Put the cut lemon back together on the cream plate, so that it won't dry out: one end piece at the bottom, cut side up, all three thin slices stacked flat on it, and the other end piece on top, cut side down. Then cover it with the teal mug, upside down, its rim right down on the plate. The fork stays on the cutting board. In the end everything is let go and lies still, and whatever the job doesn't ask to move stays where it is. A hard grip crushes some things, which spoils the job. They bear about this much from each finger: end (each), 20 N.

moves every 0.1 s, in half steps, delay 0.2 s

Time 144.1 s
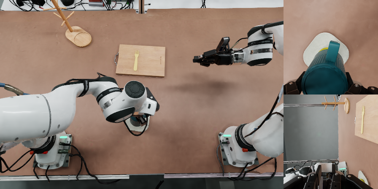C569 R569697374400507499507600499025e627594307 L492725303500600497550497413076e401594265

L508532522510498500490
L508530522510500500490
L506526522510500502490
L508522522510500502490
L508520522508498502490
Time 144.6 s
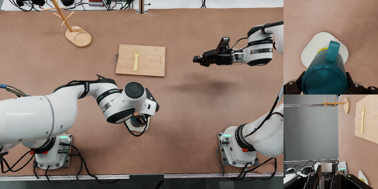C569 R569697374400507499507600499025e627594307 L492727302501600496550497413076e402595265

L510518522508498500490
L510516522508498500490
L508514522508500500490
L506510516506500502490
L506506510
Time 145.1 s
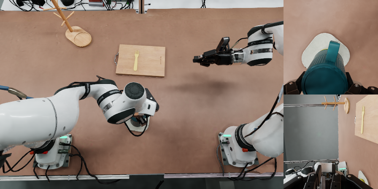C569 R569697374400507499507600499025e627594307 L492728303501600497550497414076e403595264

L506500504
L504496500
L502500498
L498506496
L496512496
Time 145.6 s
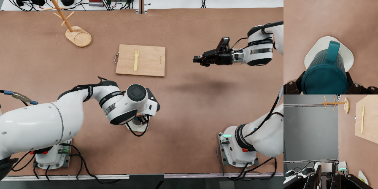C569 R569697374400507499507600499025e627594307 L493730306500600501550501413076e406597260

L496516498
L496518498
L498518500
L500518500
L500518502
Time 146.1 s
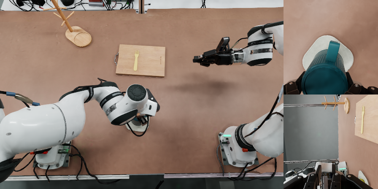C569 R569697374400507499507600499025e627594307 L493733305500600500550500414076e408598260

L502516502
L502516502
L502516500
L502514500
L502514500
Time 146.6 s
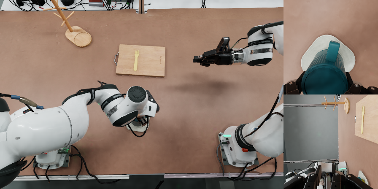C569 R569697374400507499507600499025e627594307 L493736305499600500550500414076e410600259

L504514500
L504512502
L504512502
L504512502
L504512500
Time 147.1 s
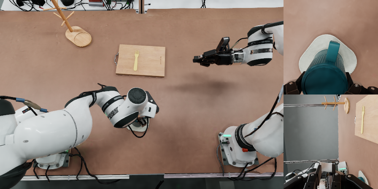C569 R569697374400507499507600499025e627594307 L493740305499600500550500414076e413602258

L504512500
L504516500
L502520500
L500500500500500500490
L500500500
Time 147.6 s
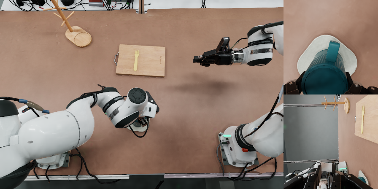C569 R569697374400507499507600499025e627594307 L493741305500600499551499414076e414602258

hold
hold
L498500500500500500514
L498500500500500500513
L498500500500500500513
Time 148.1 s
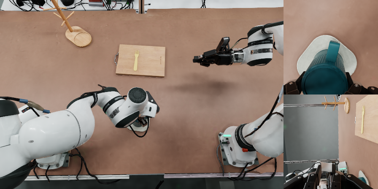C569 R569697374400507499507600499025e627594307 L494741305500600499551499414076e414603258

L498498498500500500506
L500470498
L500442498
L498406496
L492380488
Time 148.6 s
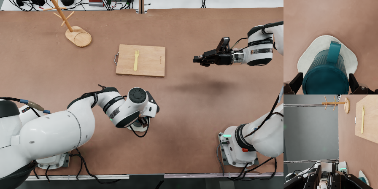C569 R569697374400506499506600499025e627594307 L494741306500600500550500414089e413602258

L470366474492496500500
L462378466490496498500
L446412458484496500500
L424448446478496502500e398460533
L402476443480498506500e418486461
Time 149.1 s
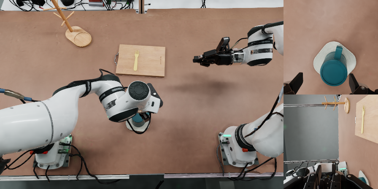C569 R569697374400506499506600499025e627594307 L496718310501600508550506414089e401595260

L404488453488500506500
L416486469
L426488486506500506500
L432494494506498508500
L440508496504498508500
